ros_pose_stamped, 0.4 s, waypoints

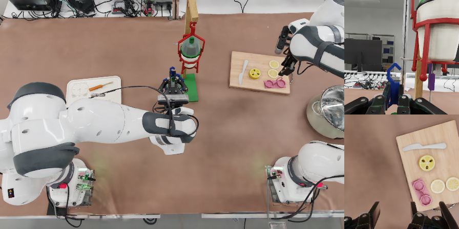R 415 -460 267, 0 1 -100, 92 -40 0, 50. L 398 26 256, 100 2 9, 1 -100 4, 14. Camera -92 24 1045, 36 1 -93, 0 -100 -1
right_pose: {position: {x: 0.4150, y: -0.4598, z: 0.2669}, orientation: {x: -0.836, y: -0.548, z: -0.002, w: 0.003}}
right_gripper: {position: 0.0500}
left_pose: {position: {x: 0.3983, y: 0.0264, z: 0.2558}, orientation: {x: 0.673, y: 0.020, z: 0.740, w: 0.008}}
left_gripper: {position: 0.0137}

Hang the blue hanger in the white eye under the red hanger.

right_pose: {position: {x: 0.4149, y: -0.4600, z: 0.2668}, orientation: {x: -0.836, y: -0.548, z: -0.002, w: 0.002}}
right_gripper: {position: 0.0499}
left_pose: {position: {x: 0.4039, y: 0.0126, z: 0.2565}, orientation: {x: 0.675, y: 0.026, z: 0.737, w: -0.028}}
left_gripper: {position: 0.0001}
